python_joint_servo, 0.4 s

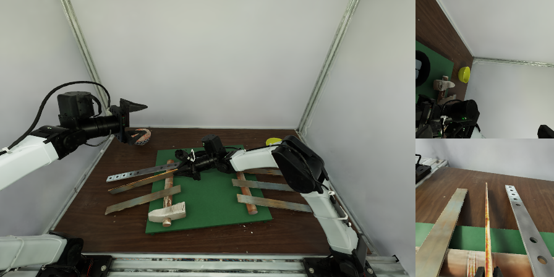R joints 49 134 92 16 -46 -25, 302 129 105, -13 94 -32, 98 16 9, 5. L joints -14 66 58 -9 30 -81, 341 226 328, 68 -69 -25, 18 -18 97, 88. Camera -167 7 665, 77 0 -63, 1 -100 1
right.servo_j([0.853, 2.342, 1.606, 0.277, -0.795, -0.429])
right.gripper.move(0.005)
left.servo_j([-0.252, 1.145, 1.018, -0.163, 0.532, -1.412])
left.gripper.move(0.088)

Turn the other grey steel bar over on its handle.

right.servo_j([0.849, 2.301, 1.616, 0.280, -0.819, 0.586])
right.gripper.move(0.000)
